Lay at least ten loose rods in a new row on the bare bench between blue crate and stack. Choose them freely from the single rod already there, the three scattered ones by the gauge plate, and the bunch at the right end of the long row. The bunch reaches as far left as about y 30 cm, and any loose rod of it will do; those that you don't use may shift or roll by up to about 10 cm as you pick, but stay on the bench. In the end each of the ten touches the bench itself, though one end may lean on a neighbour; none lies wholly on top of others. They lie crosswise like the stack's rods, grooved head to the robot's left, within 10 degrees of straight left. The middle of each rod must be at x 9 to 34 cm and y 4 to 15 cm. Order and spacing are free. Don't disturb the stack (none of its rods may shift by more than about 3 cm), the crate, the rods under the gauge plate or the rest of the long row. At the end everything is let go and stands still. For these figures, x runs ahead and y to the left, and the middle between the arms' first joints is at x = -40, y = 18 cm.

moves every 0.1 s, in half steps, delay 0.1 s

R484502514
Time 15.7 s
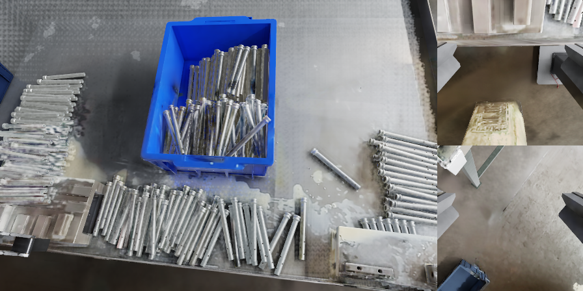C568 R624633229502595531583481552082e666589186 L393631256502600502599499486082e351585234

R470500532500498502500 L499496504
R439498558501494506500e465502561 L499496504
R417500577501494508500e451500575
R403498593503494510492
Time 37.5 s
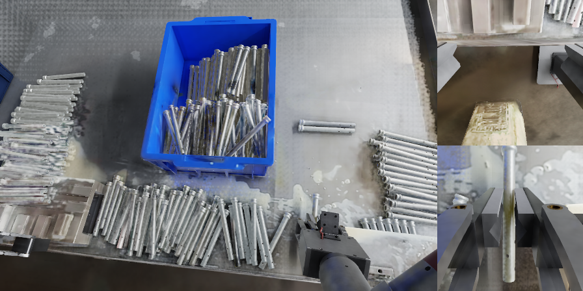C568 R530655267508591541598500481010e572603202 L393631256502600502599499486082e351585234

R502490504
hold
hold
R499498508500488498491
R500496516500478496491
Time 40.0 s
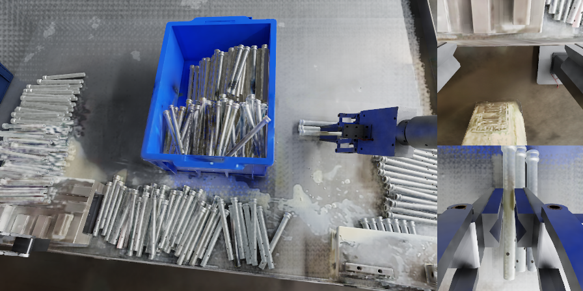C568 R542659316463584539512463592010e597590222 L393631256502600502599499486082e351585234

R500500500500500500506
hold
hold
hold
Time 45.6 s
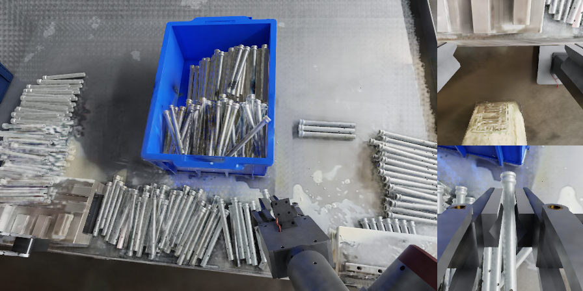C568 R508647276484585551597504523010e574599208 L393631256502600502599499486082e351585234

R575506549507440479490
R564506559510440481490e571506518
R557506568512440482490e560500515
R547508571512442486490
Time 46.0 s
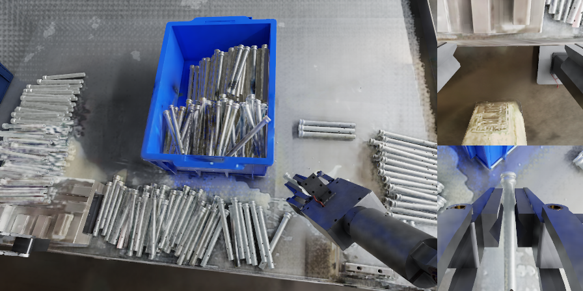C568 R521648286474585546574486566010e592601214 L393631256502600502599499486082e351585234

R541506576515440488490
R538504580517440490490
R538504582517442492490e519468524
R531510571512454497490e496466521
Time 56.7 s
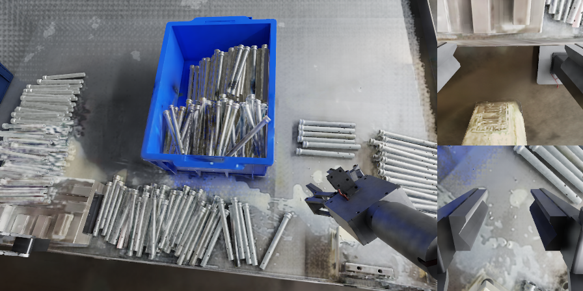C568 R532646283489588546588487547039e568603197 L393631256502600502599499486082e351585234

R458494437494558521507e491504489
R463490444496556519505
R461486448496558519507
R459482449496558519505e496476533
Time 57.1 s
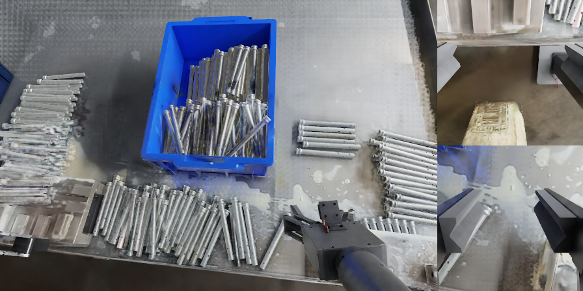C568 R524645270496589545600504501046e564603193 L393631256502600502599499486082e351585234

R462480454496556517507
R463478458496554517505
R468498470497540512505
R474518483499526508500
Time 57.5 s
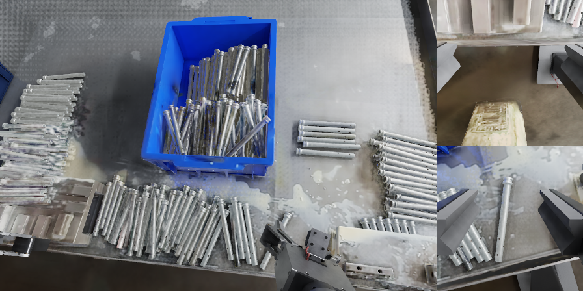C568 R516643260502591542589517458053e562598200 L393631256502600502599499486082e351585234

R485532492500512504500
R490534501
R496522502
R500508500
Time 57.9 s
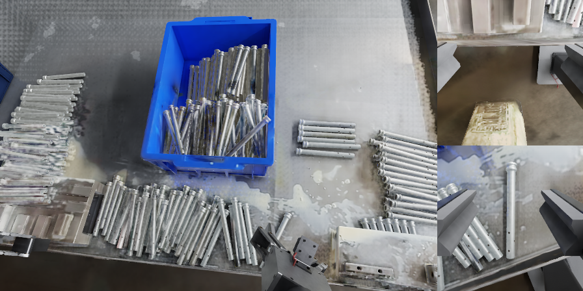C568 R513648258503591542585520451055e563597201 L393631256502600502599499486082e351585234

hold
hold
R499522506486500502471
R495544511474498503471
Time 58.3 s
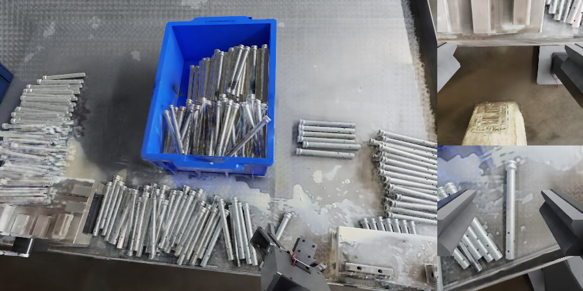C568 R513649258503591542585520452055e563597201 L393631256502600502599499486082e351585234

R497550512482500502474
R495550509490500501490
R497538504496500500495
R496522502
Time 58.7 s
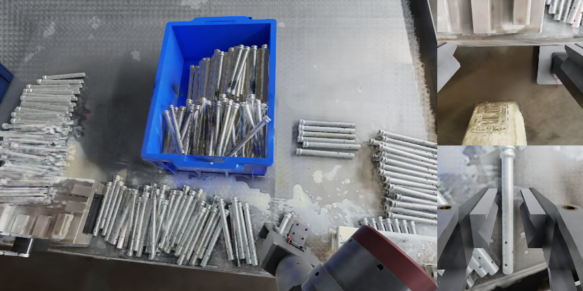C568 R512660261502596530585514450020e563594203 L393631256502600502599499486082e351585234

R498512500500500500480
R500504498500500500480
R500500500500500500490
R500500500500500500491
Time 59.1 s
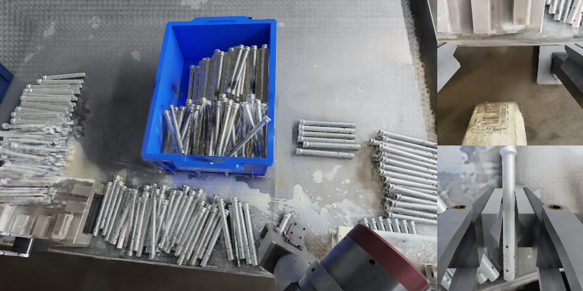C568 R512662261501595530585514450010e563595203 L393631256502600502599499486082e351585234

R500500500500500500491
R504480498
R506462497
R510454503
R517450504
R511470505
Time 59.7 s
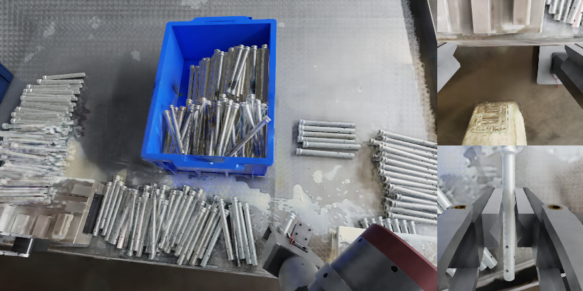C568 R513655260502596529585514450010e563593204 L393631256502600502599499486082e351585234

R502492504
hold
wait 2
R507498507498488498491
R512496515498476498491
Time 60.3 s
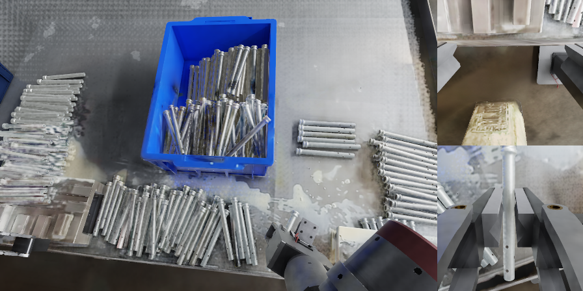C568 R514652260502596529585514450010e563593205 L393631256502600502599499486082e351585234

R522494532497462494491
R531492541497446490491
R536490546499442490491
R536490548499442488491
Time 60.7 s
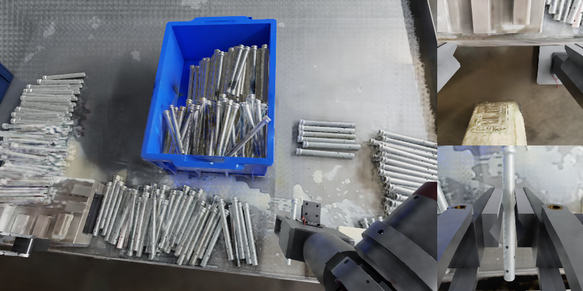C568 R518651265498596527597508479010e568592210 L393631256502600502599499486082e351585234

R534494546500442486491
R529496543502442486491
R527498541504440487491
R527500541504440487491
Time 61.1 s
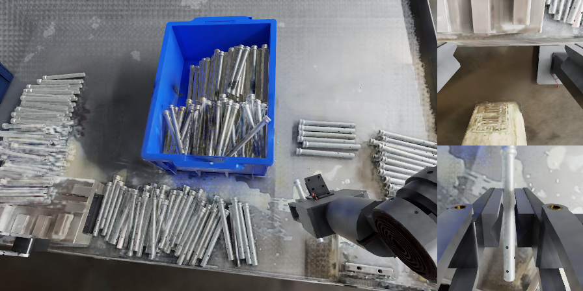C568 R525650276495597526595496532010e571590212 L393631256502600502599499486082e351585234

R530504545506440487491
R527504543509440489491
R527504543511440491491
R527506543511442491491
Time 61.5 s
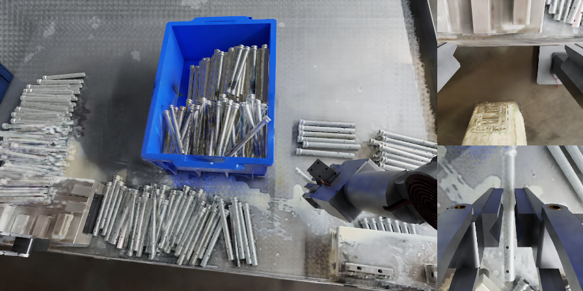C568 R530650285491595528568485572010e576590215 L393631256502600502599499486082e351585234

R529508543511442493491
R528508545511440495491
R527516543510448497491
R525522541508456499491
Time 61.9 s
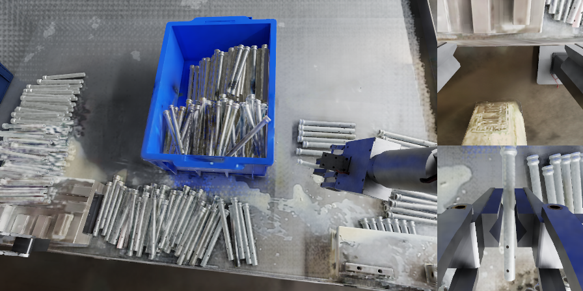C568 R535651294482593531527474593010e584591218 L393631256502600502599499486082e351585234

R516532530504478500491
R509542523500496500491
R501532512
R500516504
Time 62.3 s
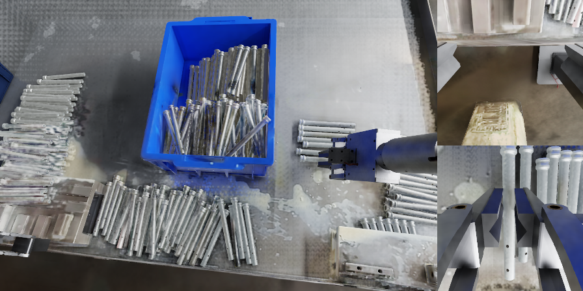C568 R539659300479593530513473595010e588591219 L393631256502600502599499486082e351585234

R500508500500500500514e489504493
R500502500500500500508e489504493
R498502498500500502506
hold
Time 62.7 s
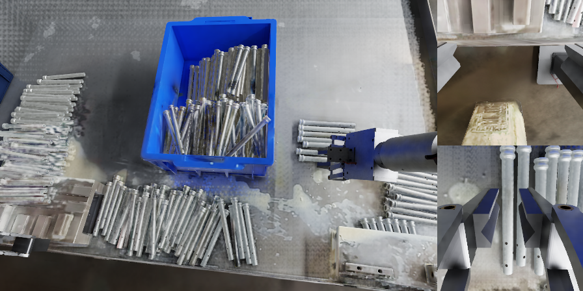C568 R538660301478593530512472595018e587591219 L393631256502600502599499486082e351585234

hold
hold
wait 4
R501486496
R505472491
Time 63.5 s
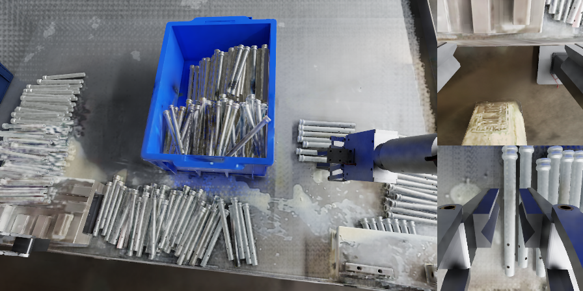C568 R538659301478593530512472595018e587591218 L393631256502600502599499486082e351585234

R510452483497512504500
R511436474493526509500
R490452453492542515509
R468474433488556520509
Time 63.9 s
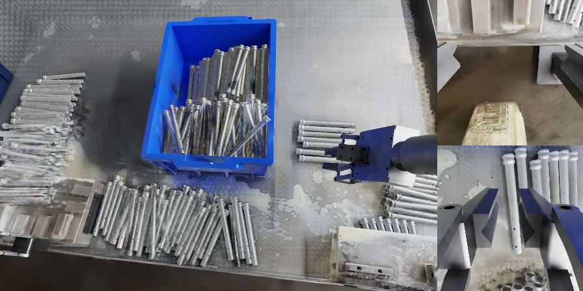C568 R539649296477592531528476593019e587593217 L393631256502600502599499486082e351585234

R454496421487558522516e455546449
R448502422487556522511e451542444
R432498426487558522515
R421494431487558522510
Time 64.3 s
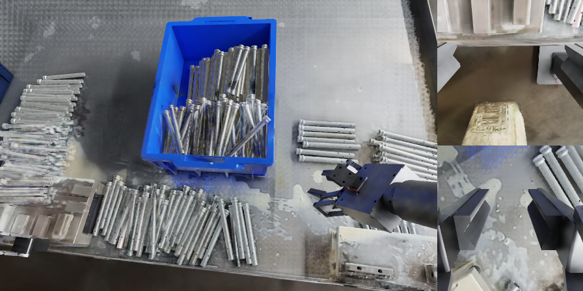C568 R532646283476592532565490575034e581600209 L393631256502600502599499486082e351585234

R398486442489556522512
R383480452489556522508e435476476
R376474461488550520509e440460491
R381470470490546517506
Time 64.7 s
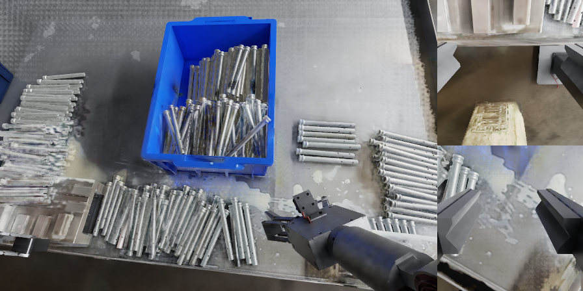C568 R510644270476591534594513532049e566599201 L393631256502600502599499486082e351585234

R413492480496530513505
R447514492500512504500
R473532495498506502500
R488536499
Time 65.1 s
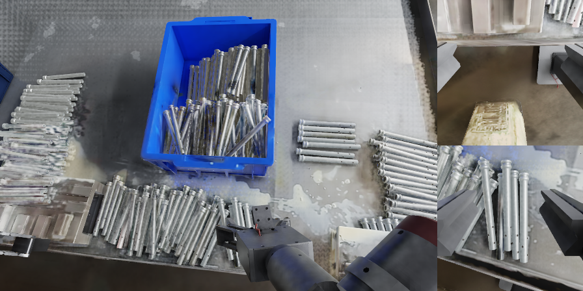C568 R494644266476591535597521511054e561593202 L393631256502600502599499486082e351585234

R496524499
R500508498
hold
hold
